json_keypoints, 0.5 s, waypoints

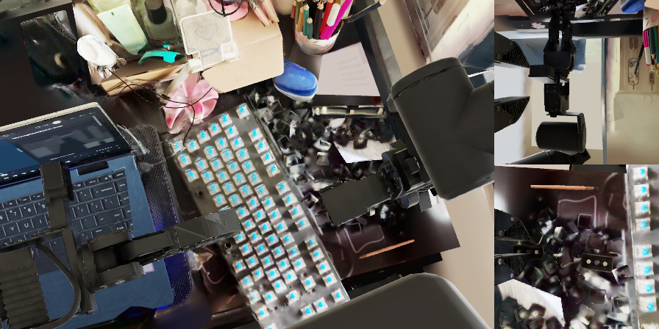R 250 -213 16, 0 -6 -100, 100 9 0, 17. L 246 33 213, 0 -100 -3, 0 -3 100, 37. Camera 160 40 1065, 17 -5 -98, -31 -95 0
{"right": {"points": [249.3, -205.9, 136.0, 231.4, -214.6, 16.2, 268.1, -211.4, 16.2]}, "left": {"points": [246.7, 153.3, 217.1, 246.2, 32.4, 241.8, 246.4, 34.3, 184.6]}}

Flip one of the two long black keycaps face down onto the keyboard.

{"right": {"points": [248.2, -196.1, 181.8, 238.6, -202.9, 62.0, 258.5, -201.2, 61.9]}, "left": {"points": [246.2, 153.7, 215.7, 238.9, 32.9, 239.2, 253.2, 34.6, 184.8]}}
